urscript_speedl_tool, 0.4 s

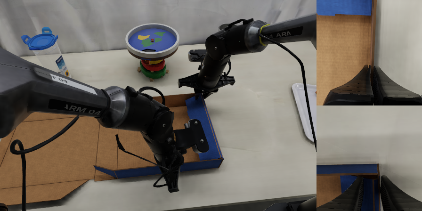R 130 479 429, -7 98 17, 100 5 8, 20. L 34 490 201, 23 97 2, 10 0 -99, 2. Camera 548, -1 78 63, 100 2 0

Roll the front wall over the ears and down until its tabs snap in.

speedl(in_tool([-0.002, 0.007, 0.027, 0.00, 0.00, 0.00]), a=5) # right
rq_move(165) # right
speedl(in_tool([0.000, 0.001, 0.000, 0.00, 0.00, 0.00]), a=5) # left
rq_move(255) # left
